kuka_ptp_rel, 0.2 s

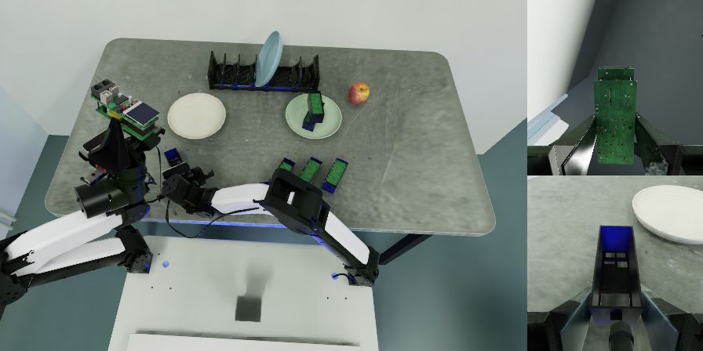R joints 75 133 88 7 36 24, 260 228 51, 73 44 -52, 52 -85 1, 40. L joints -51 43 27 87 0 -65, 107 188 521, 23 -24 94, -86 40 32, 35. Camera -187 -29 920, 47 1 -89, 5 -100 2

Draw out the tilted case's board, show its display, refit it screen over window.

R: PTP_REL {A1 0.01, A2 0.84, A3 -0.07, A4 0.98, A5 0.02, A6 0.08}
R: GRIP(0.0)
L: PTP_REL {A1 0.01, A2 0.17, A3 0.07, A4 0.12, A5 0.09, A6 -0.01}
L: GRIP(0.0)
